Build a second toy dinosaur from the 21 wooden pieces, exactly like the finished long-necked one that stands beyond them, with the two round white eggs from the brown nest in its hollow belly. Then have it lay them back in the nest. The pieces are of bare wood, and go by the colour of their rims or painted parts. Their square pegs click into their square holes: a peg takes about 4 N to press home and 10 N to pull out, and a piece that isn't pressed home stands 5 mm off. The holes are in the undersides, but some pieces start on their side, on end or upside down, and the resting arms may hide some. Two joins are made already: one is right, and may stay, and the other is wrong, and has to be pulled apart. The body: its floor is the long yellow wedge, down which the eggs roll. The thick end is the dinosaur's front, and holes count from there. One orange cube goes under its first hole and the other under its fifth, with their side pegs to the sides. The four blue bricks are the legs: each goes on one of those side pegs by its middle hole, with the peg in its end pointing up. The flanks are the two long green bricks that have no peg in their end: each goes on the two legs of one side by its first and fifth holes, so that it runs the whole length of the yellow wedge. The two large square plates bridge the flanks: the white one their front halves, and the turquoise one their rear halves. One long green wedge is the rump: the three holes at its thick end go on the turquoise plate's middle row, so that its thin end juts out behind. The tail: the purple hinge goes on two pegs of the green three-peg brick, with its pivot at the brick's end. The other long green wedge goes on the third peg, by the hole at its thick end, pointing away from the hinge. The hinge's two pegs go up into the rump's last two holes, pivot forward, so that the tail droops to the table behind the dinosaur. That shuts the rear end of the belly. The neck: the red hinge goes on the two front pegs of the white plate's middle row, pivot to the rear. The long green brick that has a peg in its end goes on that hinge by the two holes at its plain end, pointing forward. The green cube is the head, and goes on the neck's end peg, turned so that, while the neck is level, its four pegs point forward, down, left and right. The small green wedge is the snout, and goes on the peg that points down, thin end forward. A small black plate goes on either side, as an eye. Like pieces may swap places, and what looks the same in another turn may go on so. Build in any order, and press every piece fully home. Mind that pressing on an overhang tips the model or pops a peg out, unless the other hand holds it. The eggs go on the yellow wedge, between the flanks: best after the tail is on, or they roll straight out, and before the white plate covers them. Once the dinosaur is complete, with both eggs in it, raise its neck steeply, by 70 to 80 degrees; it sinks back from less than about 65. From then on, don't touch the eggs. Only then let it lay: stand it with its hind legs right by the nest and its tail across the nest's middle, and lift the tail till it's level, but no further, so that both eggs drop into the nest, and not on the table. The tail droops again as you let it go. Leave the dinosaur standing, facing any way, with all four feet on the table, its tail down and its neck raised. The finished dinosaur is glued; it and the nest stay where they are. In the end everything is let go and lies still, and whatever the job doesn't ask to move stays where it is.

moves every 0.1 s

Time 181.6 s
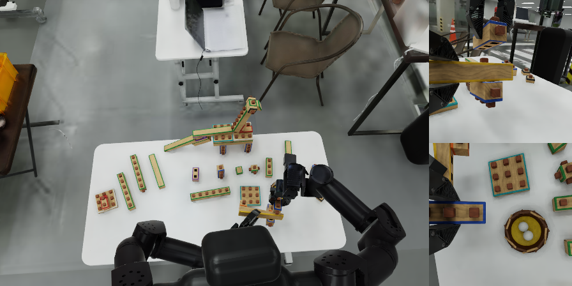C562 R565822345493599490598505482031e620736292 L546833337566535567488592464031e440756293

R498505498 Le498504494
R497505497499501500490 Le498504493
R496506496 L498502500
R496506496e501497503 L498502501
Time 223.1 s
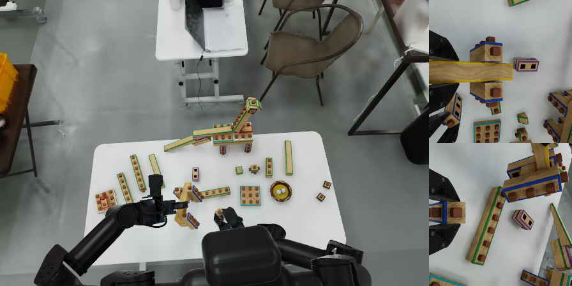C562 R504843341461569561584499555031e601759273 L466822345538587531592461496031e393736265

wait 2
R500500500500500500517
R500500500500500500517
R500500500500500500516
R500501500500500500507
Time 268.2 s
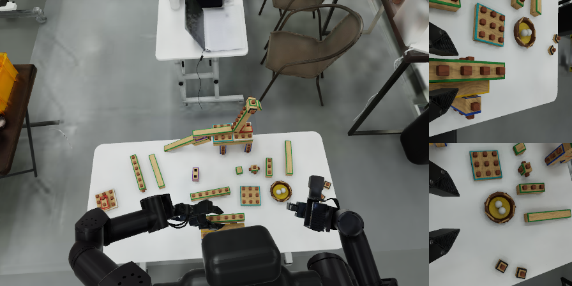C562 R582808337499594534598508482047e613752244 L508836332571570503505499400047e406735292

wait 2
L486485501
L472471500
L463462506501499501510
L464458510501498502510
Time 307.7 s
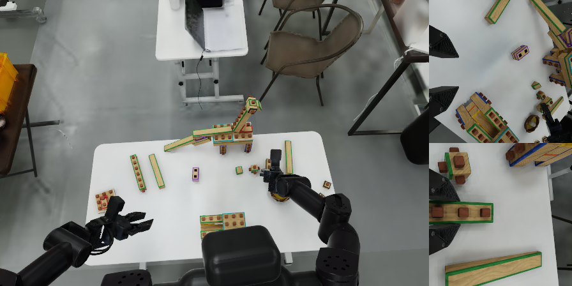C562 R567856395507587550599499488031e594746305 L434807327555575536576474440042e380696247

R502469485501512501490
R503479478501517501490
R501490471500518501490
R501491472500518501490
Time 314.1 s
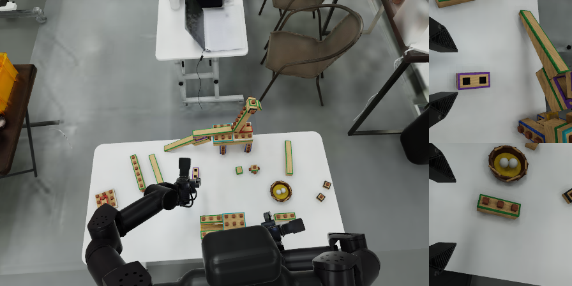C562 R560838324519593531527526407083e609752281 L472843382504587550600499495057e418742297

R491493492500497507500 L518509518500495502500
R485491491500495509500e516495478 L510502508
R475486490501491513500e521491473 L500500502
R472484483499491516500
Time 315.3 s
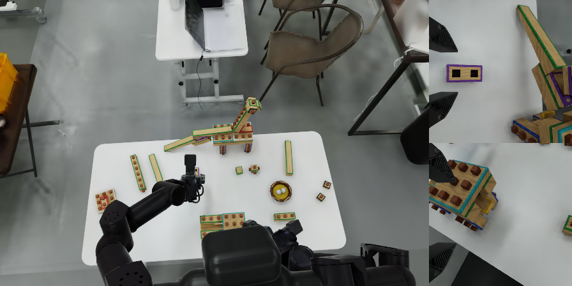C562 R531823312461589524538539416083e627739268 L476845385501586550600500498057e425744300

R472486497498494513500e505494496
R479488499500495510500e503496496
R481490501499497509500
R472488498496495512500
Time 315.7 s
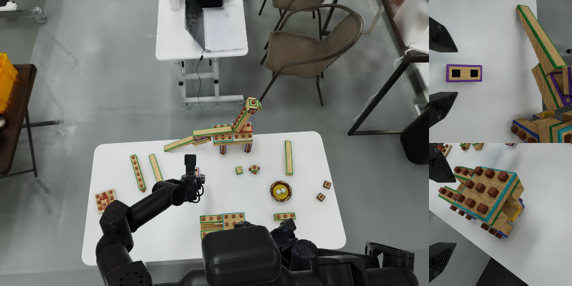C562 R520819309445582517537542417083e628738268 L476845385501586550600500498057e425744300

R476488503498496510500
R476488508498498510500
R468487505496497513500
R473488507497498511500
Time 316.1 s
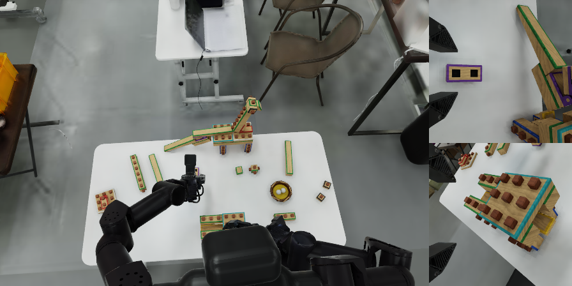C562 R509815309432573509535542416083e626740270 L476845385501586550600500498057e425744300

R474489509497499510500
R471488508496498511500
R472489509496499510500e484518498
R485493508498500505500e489514493
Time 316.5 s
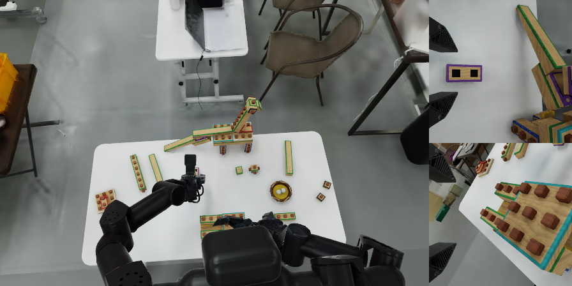C562 R500811311424565503532542415083e622744271 L476845385501586550600500498057e425744300

R486495503498500505500
R486495503497500506500
R486495504497500505500
R489495506499500504500
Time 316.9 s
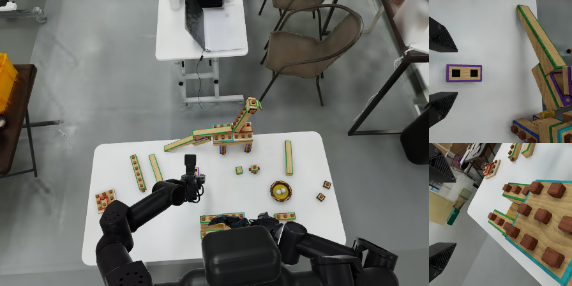C562 R494810311419559500529539413083e618748270 L476845385501586550600500498057e425744300

R490494505499500504500e490511492
R492495505499500503500e489511490
R492496502498500503500
R492497502499500503500
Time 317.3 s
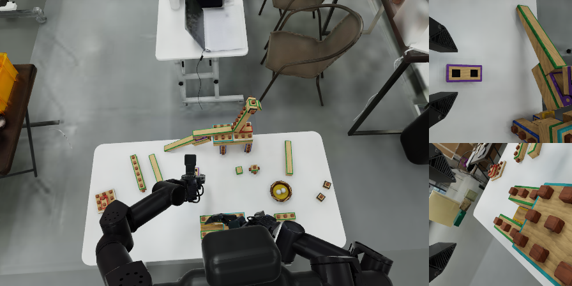C562 R491809312417556499528539412083e615751268 L476845385501586550600500498057e425744300

R492497503499500503500
R495497503e492508492
R498497503e494506492
R499498501
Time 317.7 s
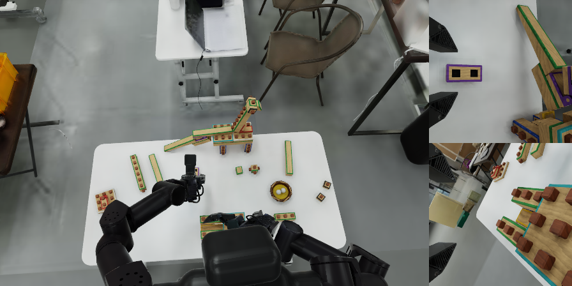C562 R489808313416554498527539412083e613753266 L476845385501586550600500498057e426744300

hold
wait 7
L501511506
L502519511
L503520510
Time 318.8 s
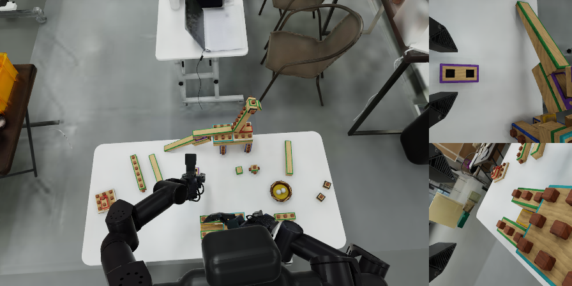C562 R489808313416554498527539412083e613753266 L476849388501586551600500498057e430745301

L503517508
L502512506
L501510504
L501509504
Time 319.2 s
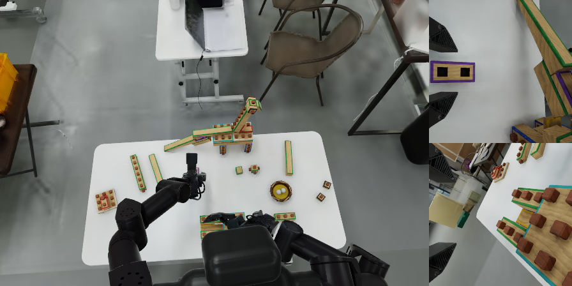C562 R489808313416554498527539412083e613753266 L476854391501586550600500498057e436746303

L500508503
L501507503
L500507503
L501507503
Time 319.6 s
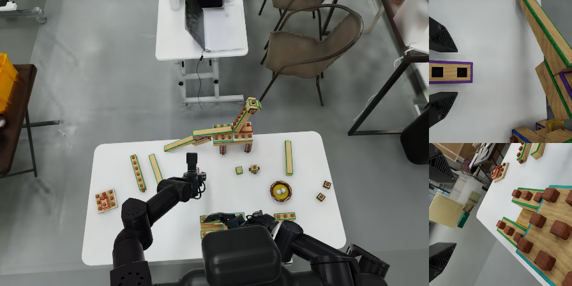C562 R489808313416554498527539412083e613753266 L476857392501586550600500498057e440747304

L501506502
L501503501500501500460
L500501500500501500460
L499500499500501500460
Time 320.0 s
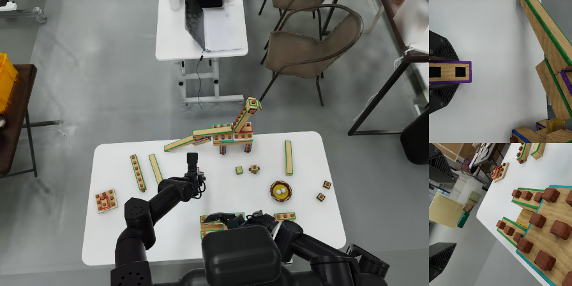C562 R489808313416554498527539412083e613753266 L477858393502586551600499498031e442747304

L499501499500500500469
L500501499500500500470
L500501499499500500470
hold
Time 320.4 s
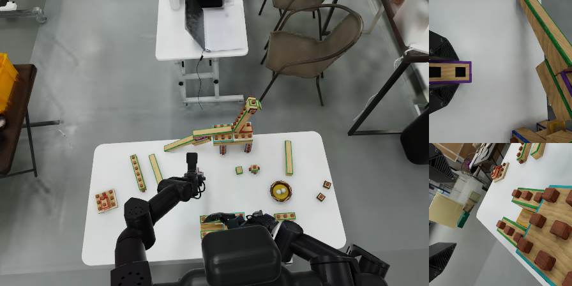C562 R489808313416554498527539412083e613753266 L476858393501586550600500498031e441747304

hold
hold
hold
R500500500500500500506 L501486495501501498490
R500500500500500500506 L501471491502501495490
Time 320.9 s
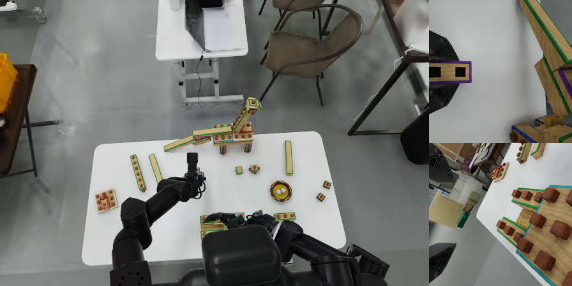C562 R489808313416554498527539412084e613753266 L478856392503586550600499497031e439746304

R500500500500500500505 L497473493501500496490
Re496504491 L497478486502500492490
Re495505489 L501477477504501486490
L496486478503500489490
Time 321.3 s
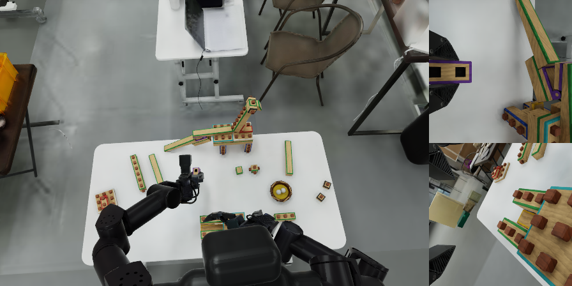C562 R489807313416554498527539412089e612755264 L478844386515582555599485496031e421744296

L495489475503500489490
L501482472504501485490
L495491477502500490490
Re496504492 L496491477503500490490e478500473
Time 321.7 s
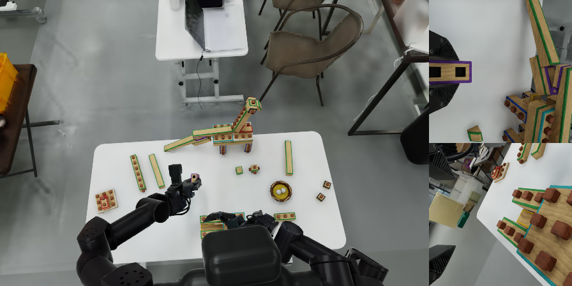C562 R489808313416554498527539412089e612755264 L478839378527577558595471494031e411743287

Re495504491 L501482473505501485490
L496491477502500490490
L495492476502500491490
L502482474504501485490
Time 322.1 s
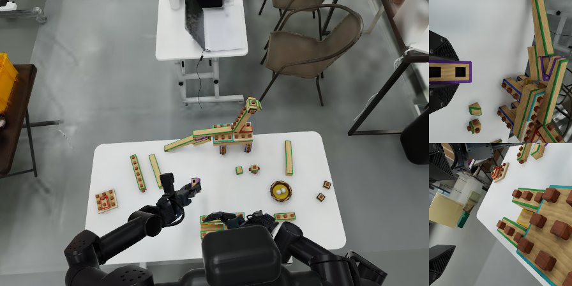C562 R489808313416554498527539412089e610756261 L480831369543565563587452490031e403742277

L497492477502500491490
Re496503493 L496493476502500491490
Re496503492 L501484473505501485490
L497488465504501483490
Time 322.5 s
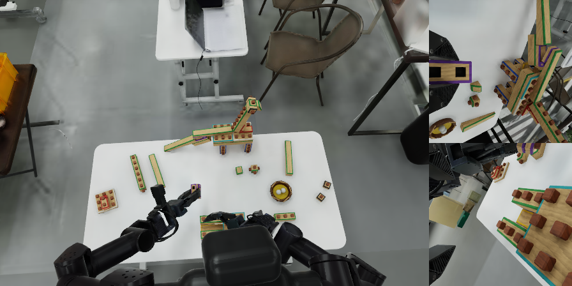C562 R489808313416554498527539412089e609757260 L480825360555551566576437485031e398741268

L497491463503501483490
L498491464504500483490
L498492464504500483490e499505473
L498495463504501483490
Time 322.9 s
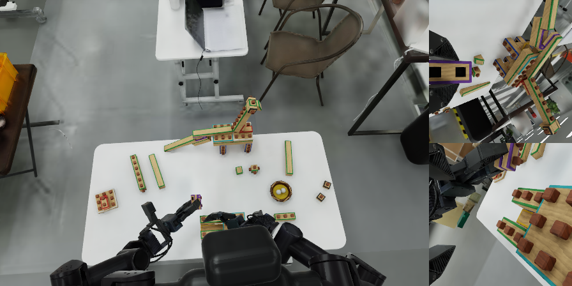C562 R489808313416554498527539412089e609757260 L480819347567529568557421477031e396741258

L497497465504500484490
Re496502494 L499499464503500484490
Re496503493 L500498465504501483490
L500498466504501483490
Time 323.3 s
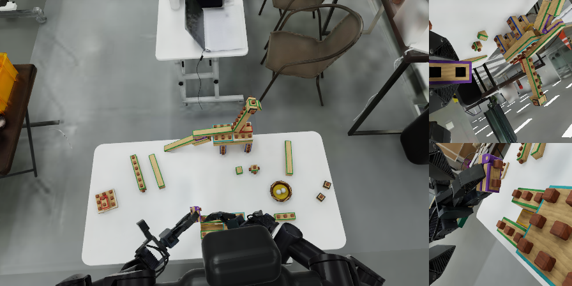C562 R489808313416554498527539412089e608757258 L480817335572509568538412471031e399745252

L500499467504500483490
L500501479502500490490
L500502482501500492490
L499496482503500490490
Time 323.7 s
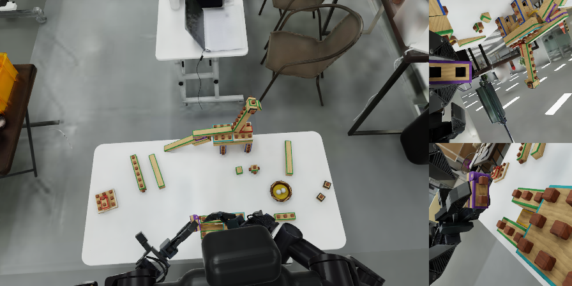C562 R489808313416554498527539412089e608757258 L480815325573491568522409465031e403749248

L501499479502501490490
L501500487501500494490
L500500491501500496490e508506492
Re497502495 L500499490502500495490
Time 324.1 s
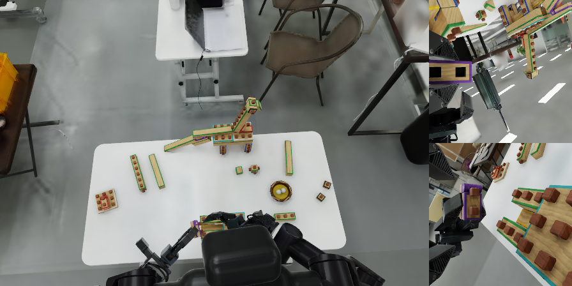C562 R489808313416554498527539412089e608758258 L481814319572481566511408462031e407753246

Re497502494 L499500490501500495490
L500500491501500495490
L500499493501500496490
L501500492501500496490
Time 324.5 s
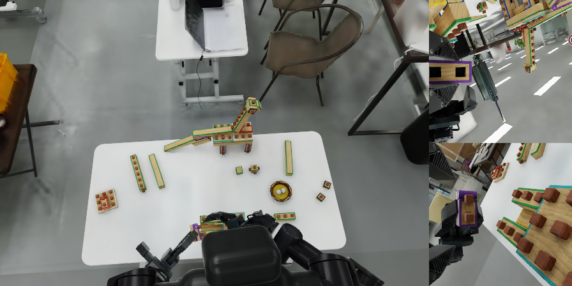C562 R489808313416554498527539412089e607758257 L481813315571474566504408460031e410755244

L500499492501500496490
L500500494
L500501497
hold
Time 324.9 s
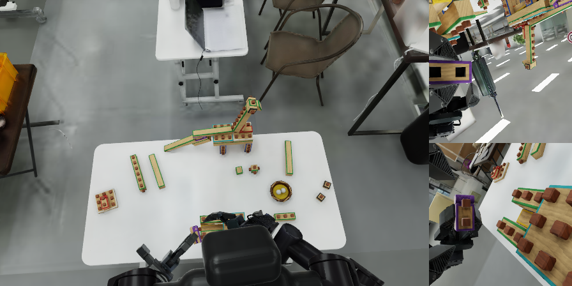C562 R489808313416554498527539412089e607758257 L481813314570472566502409459031e411755244

hold
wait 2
R493506500
R487510501501501501500
R484509500
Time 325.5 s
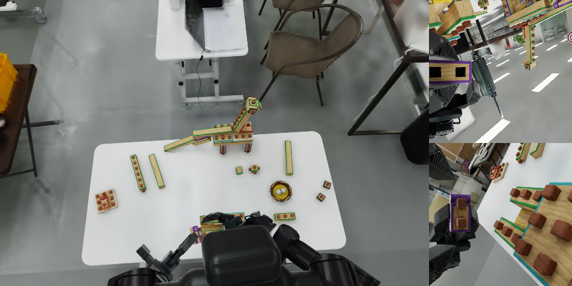C562 R486810313416554499526539412089e604759257 L481814313570472566502409459031e411756243

R487507500
R490505501
R492504501
R492503501
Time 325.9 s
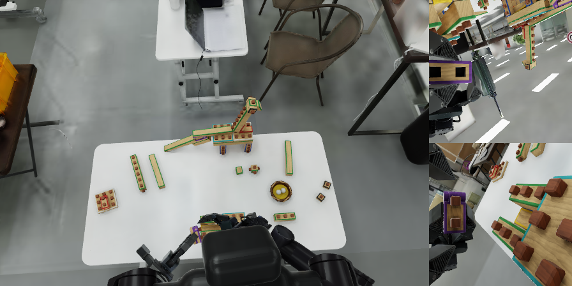C562 R483813313416554499526539412089e601761257 L481814313570472566502409459031e411756243

R492503500
R492503500
R492503500
R494501501
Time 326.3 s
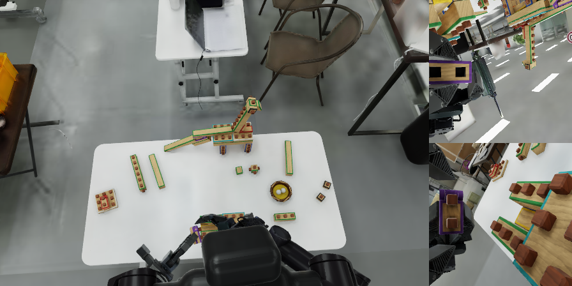C562 R480814313416554499526539412089e599762258 L481814313570472566502409459031e411756243

R496500501501500501460
R498500501501500501460
R499500500500499500460
R499499500500500500460
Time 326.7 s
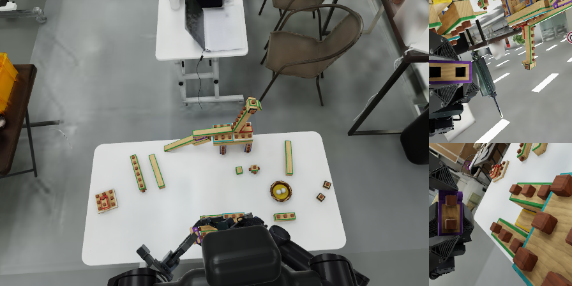C562 R480815313415553499526540412063e599762258 L481814314570472566502409459031e411756243

R499499500500500500460
R499499500500500500460
R499499500500500500460
hold
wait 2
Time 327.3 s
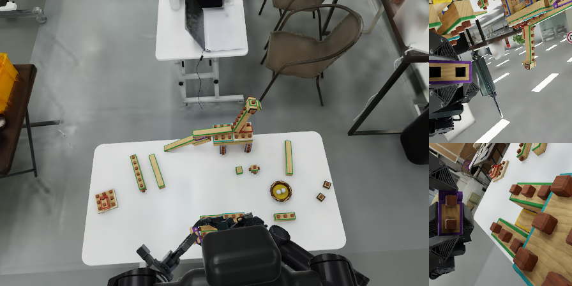C562 R480815313415553499526540412063e599762258 L481814314570472566502409459031e411756243

hold
L500500500500500499517
L500500500500500499517
L500500500500500500515
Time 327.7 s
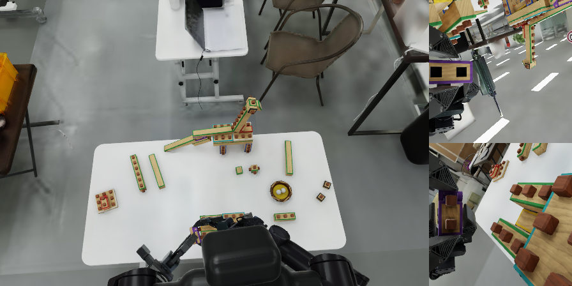C562 R480814313415553499526540412063e599762258 L481813313570472566501409459041e412756243

L500500501500500500507
hold
hold
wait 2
R502496511 L489504491
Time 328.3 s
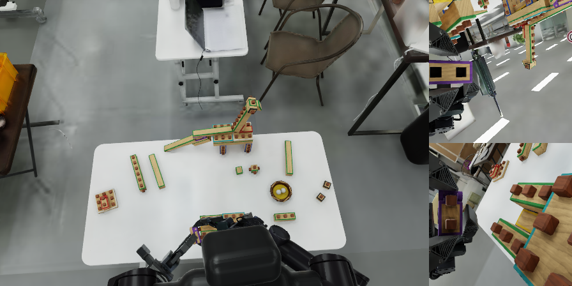C562 R479814313415553499526540412063e599762259 L480813313570471565501409459047e411755243

R503493523 L478508481
R505493527 L477512480
R503490530502500499490 L478509486497499505500
R500487533502499498490 L478506491495499508500
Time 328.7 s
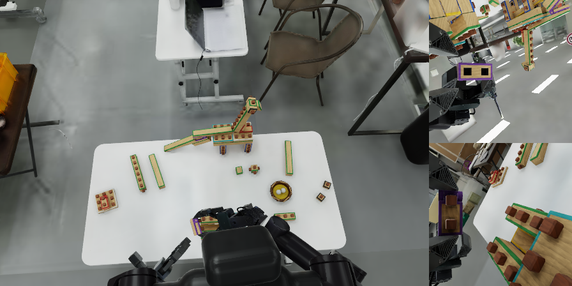C562 R480811323416554498527540413063e597762265 L472817307570475567504408461047e409753241

R499485534503499498490 L478503492495499508500
R515489525507496493490 L482500498493499510500
R531494516510493489490 L484498505491499513500
R525497511507496492490e511494505 L488496503494500509500
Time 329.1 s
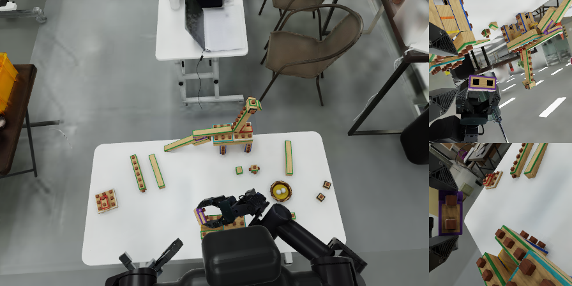C562 R486807331421562499537545419063e599761272 L465817308572493570519406471047e399743240

R526498508507496492490e511494502 L489495503494500509500
R531498504509493489490 L489497505491500513500
R526499505507495491490 L490495504494500509500
R526498506507496492490 L490494504494500509500
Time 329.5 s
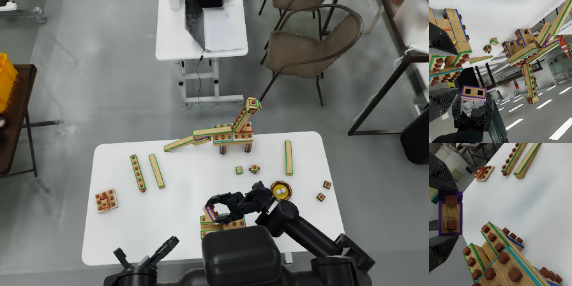C562 R495806333429570500548548426063e604758273 L461816310571510570532407481047e391733241

R533499505509494489490 L488497506491499512500
R526499505507495492490 L490495504495500509500
R526498506507495492490 L491495505495500509500
R534500505509493489490 L488496508492499513500
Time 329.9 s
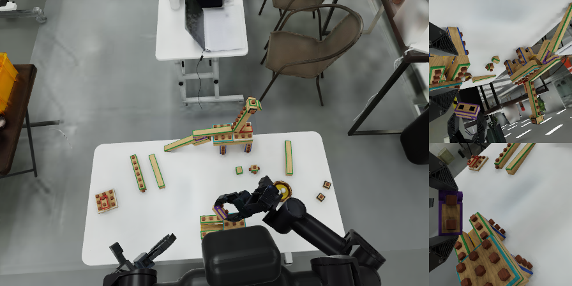C562 R506806334438578502560549437063e610753275 L457816312567529569546412491047e386723244

R526499505507495491490 L491494506495500509500
R526501506507496491490 L491493507495500509500
R533503506510494489490 L488497508491499513500
R526503503507495492490 L491493508495500509500
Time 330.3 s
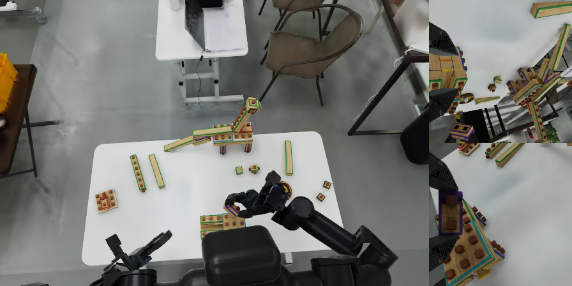C562 R517806337448585508570548447063e617748276 L452814315561545566559419501047e382712247

R526506503506495491490 L491492508495500508500
R532509505509493489490 L488496508492499512500
R526507504507495491490 L491493510495500509500
R526509503506495492490e508493495 L492493509495500509500
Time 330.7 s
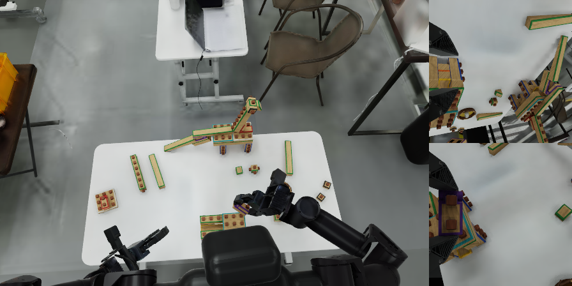C562 R527809338458590513580544458063e621744276 L448813317553559561570429509047e380703249

R530513503508494490490e510491493 L488496508493499512500
R528512503506496491490 L491493509496500509500
R526514501506495491490 L491493509495500509500
R529518502508494490490 L488495509492499511500
